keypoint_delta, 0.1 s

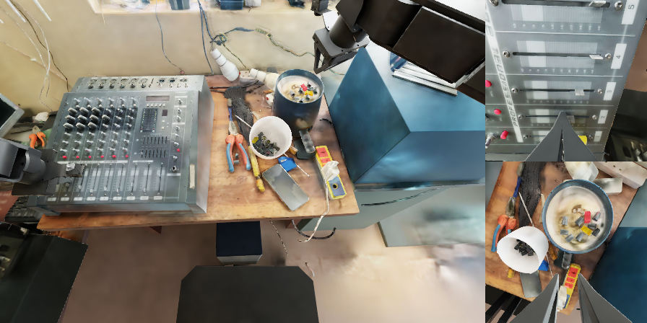R 190 335 455, -13 96 25, 89 0 45, 20. L -445 498 231, 1 98 21, 3 21 -98, 0. Base. Camera 611, 0 87 50, 100 0 0

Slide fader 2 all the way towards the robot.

R500500500504500502496500498 L499502490498500501499500501 B500500500
